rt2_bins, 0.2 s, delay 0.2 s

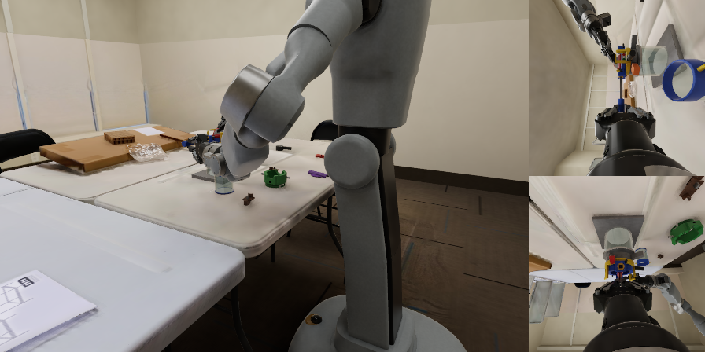R 520 2 171, 5 88 -48, -100 6 1, 4. L 521 156 152, 91 -42 0, 0 -2 -100, 18. Camera -246 975 371, 49 -82 -29, -86 -51 0

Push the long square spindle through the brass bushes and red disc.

0 128 128 128 128 128 128 248 128 125 128 128 128 128 255
